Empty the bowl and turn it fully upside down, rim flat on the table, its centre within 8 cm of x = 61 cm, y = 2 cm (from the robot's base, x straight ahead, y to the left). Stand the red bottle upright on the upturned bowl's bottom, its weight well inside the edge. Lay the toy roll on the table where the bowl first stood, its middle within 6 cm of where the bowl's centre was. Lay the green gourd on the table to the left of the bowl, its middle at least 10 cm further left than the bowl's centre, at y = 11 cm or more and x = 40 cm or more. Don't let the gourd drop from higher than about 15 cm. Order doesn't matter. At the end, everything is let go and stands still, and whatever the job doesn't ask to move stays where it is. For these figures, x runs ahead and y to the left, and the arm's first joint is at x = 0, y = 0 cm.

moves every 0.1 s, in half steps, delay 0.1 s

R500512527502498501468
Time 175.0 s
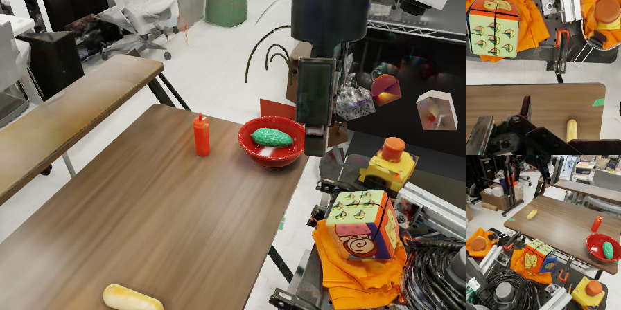C540 R526577337504597474466477409088e626465310

R500526555504496502468
R499530566506496501470
R500538582506494501480
R497540592506494501490
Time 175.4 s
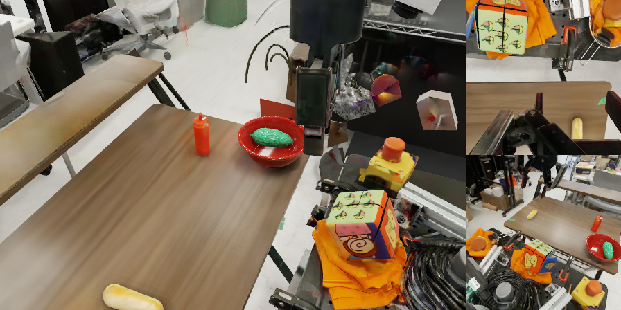C540 R526579341503597475467478408061e624465312

R497542601508492502500
R496532581506494501500
R498534581507494499500
R496536585509492500500
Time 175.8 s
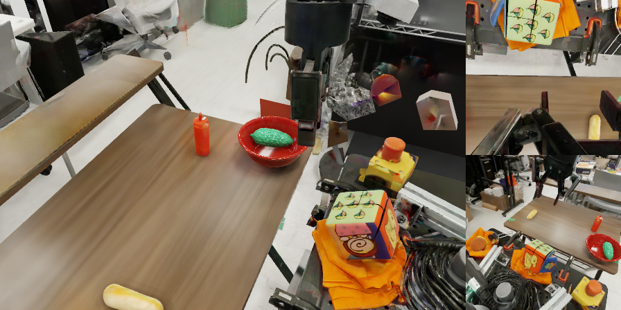C540 R526585353503597477468479407056e617464315

R497540597509492500500
R499532580506494501500
R500534582506494501500
R497536588508492502500
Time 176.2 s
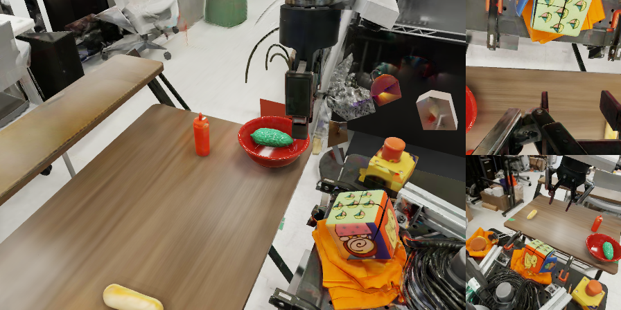C540 R526590363503598480470482406056e611464319

R497538597509490500500
R499532580507492499500
R500534582507492499500
R497536588508492502500
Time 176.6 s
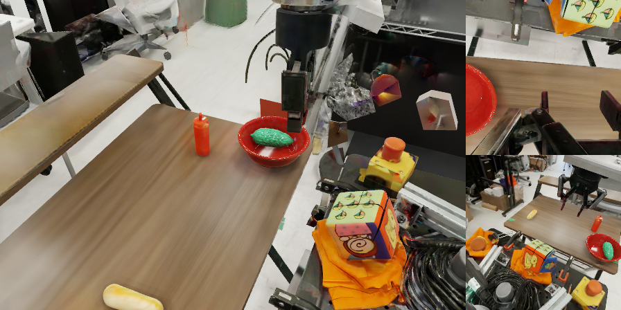C540 R526594374502598483472484405056e604465323

R499540598508492502500
R501532580506494501500
R500536582507494499500
R498538586509492500500
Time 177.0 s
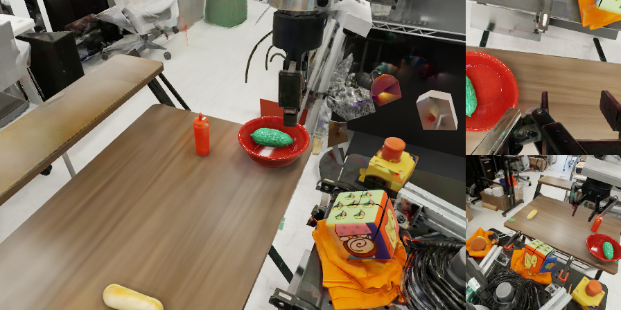C540 R526599385502599486475487404056e597466328

R496540594508492502500
R500532578506492501500
R499536580506492501500
R496536585506492501500
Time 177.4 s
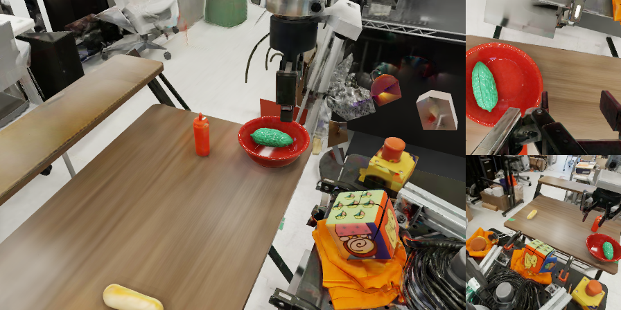C540 R526604395502599489477490403056e591469333

R495540593507494504500
R494534575505494503500
R496538576505494503500
R493542579505494504500
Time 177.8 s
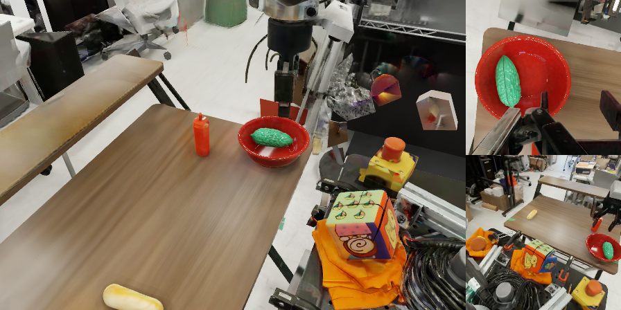C540 R526609406503600493480493402056e585472338

R492548590505494504500
R493540573505496504500
R493548570505496504500
R491552564505494504500
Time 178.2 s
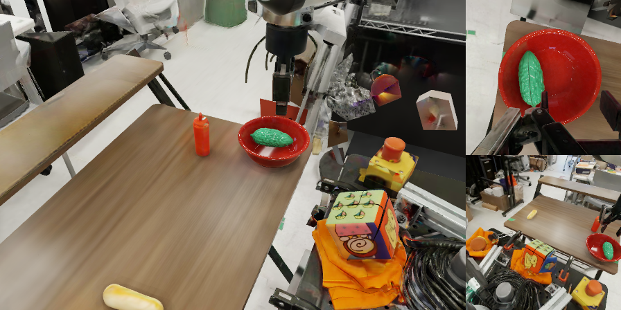C540 R526615416502600495482496402056e579477343

R488552561505494504500
R488550556505494504500
R488540543503496504500
R489536532503496504500
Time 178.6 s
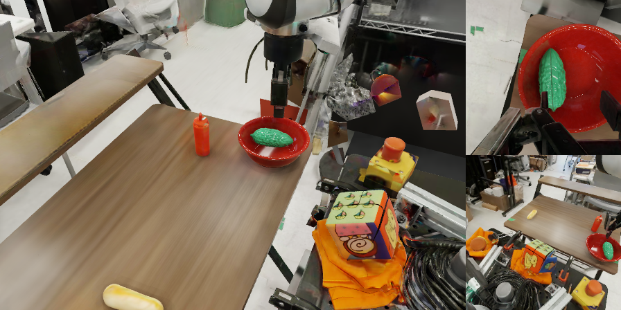C540 R526621424502600498484498401056e574482348

R487530522502496505500
R488528516502496505500
R491526513502498505500
R492524512
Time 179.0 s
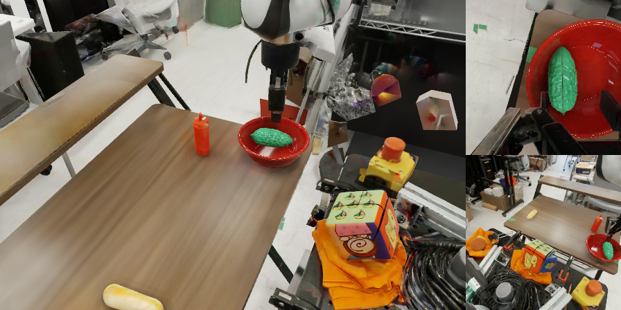C540 R525626427502600499485499401056e572485351

R492522512502498505500
R492522512502498505500
R492520512502498505500
R493514510
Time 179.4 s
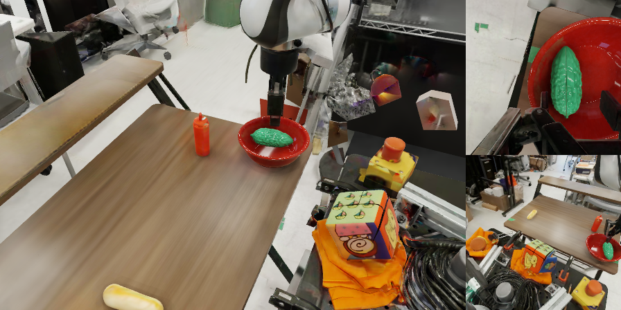C540 R525629427502600500486500401056e570486352

R494508508
R494504508
R495502506
R497502505
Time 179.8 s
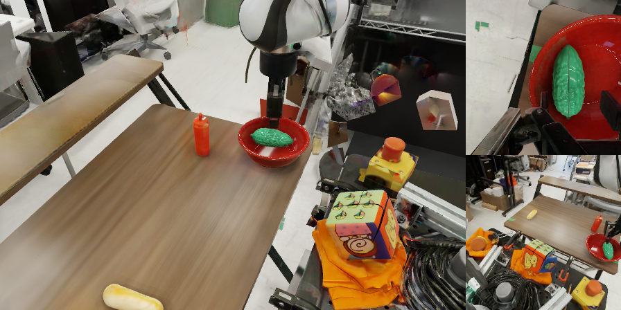C540 R524630428502600500486501401056e570487353

hold
hold
hold
hold
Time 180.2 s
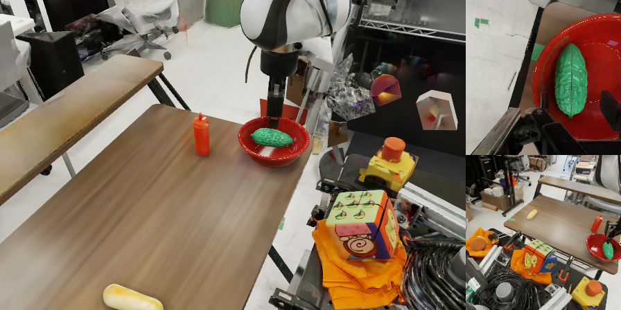C540 R524630429500600500486500401056e570488354

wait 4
R499524493498496499500
R501548485498492499500
R499564484500492500500
R502572487
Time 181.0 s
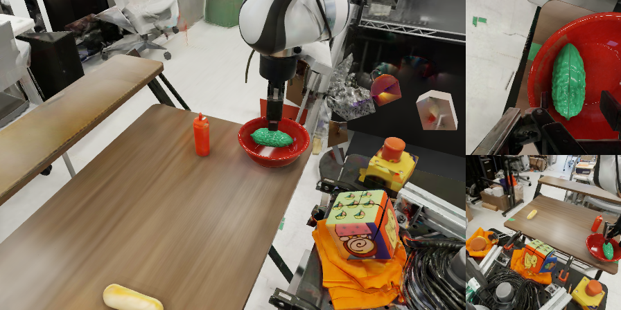C540 R523633427500600500488500401056e569489354

R503560488
R503546488
R502524492
R500508496
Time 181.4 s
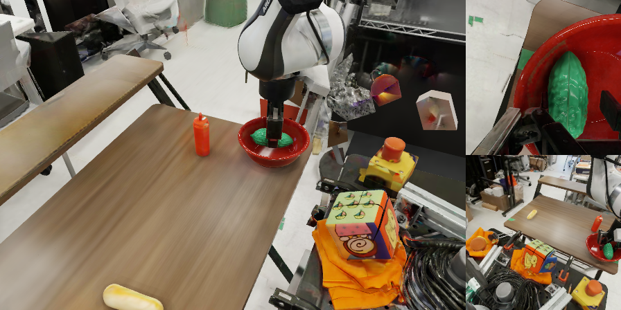C540 R524643425500600500490500401056e566493357

hold
R500496500
R500496500499500502460
R500496500497500501460
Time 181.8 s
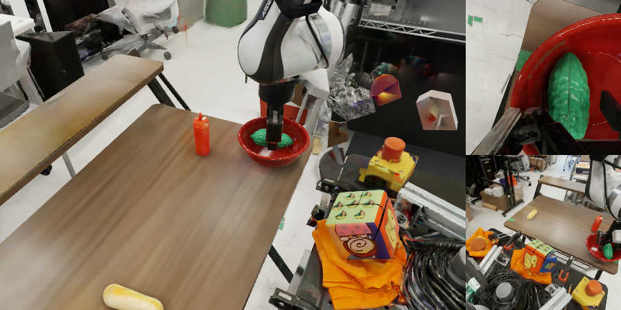C540 R524644425500600500490500400055e566494357

R501496498498500499460
R501496498498500499460
R500496496498500499463
R501498494498500499463
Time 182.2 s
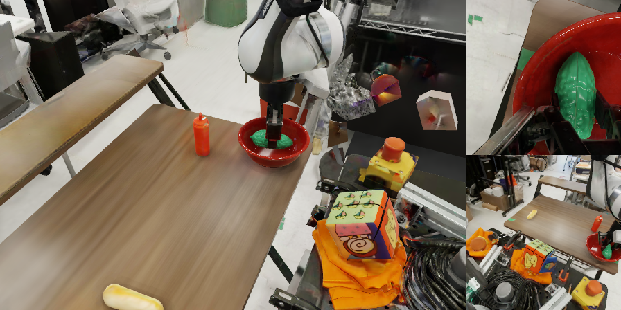C540 R524644426500600500490500401038e566494358

R503498495498500499463
R502498496
R502496496
R502496496
R502496496
R502478496
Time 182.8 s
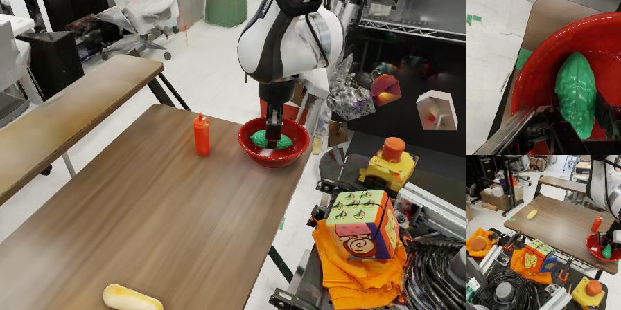C540 R523644425500600500490500400038e566494358

R502458496
R501428494
R504408493
R508424493
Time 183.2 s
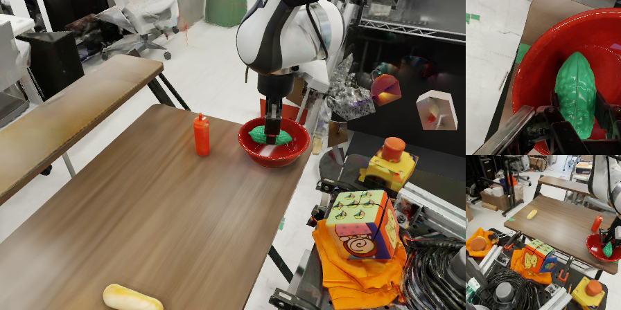C540 R522639425499600498490498401038e568492356

R512450490
R515478487
R517498488504500495490
R515504492505500494490
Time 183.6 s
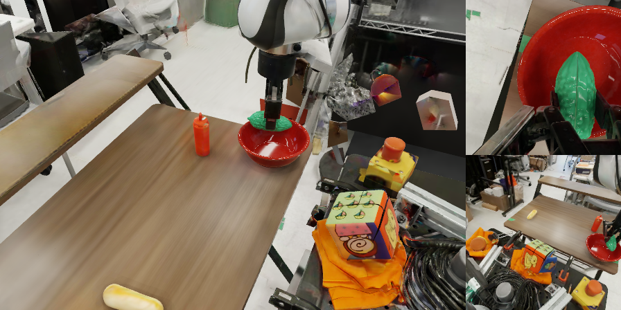C540 R522630425498600498490498400038e571487353

R509502495504500495490
hold
R497494505
R499494506
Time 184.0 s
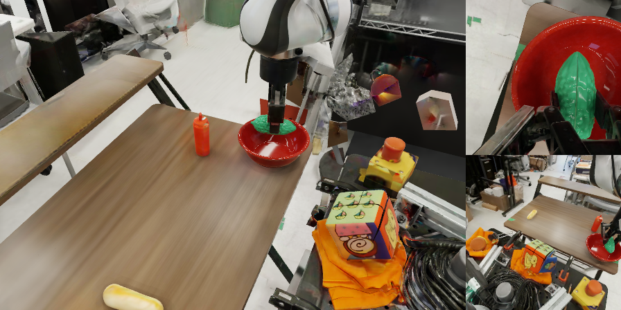C540 R524631423501600499491499400038e570486352

R500496504
hold
hold
hold
